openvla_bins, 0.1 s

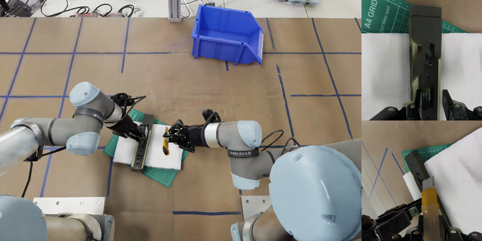R -43 60 858, -79 8 61, 45 76 48, 22. L -149 67 914, 39 45 80, 91 -6 -40, 30. Camera 916, 1 -43 -90

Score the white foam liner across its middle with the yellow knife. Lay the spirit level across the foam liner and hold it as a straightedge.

133 121 133 143 131 109 0 129 127 128 129 118 132 157
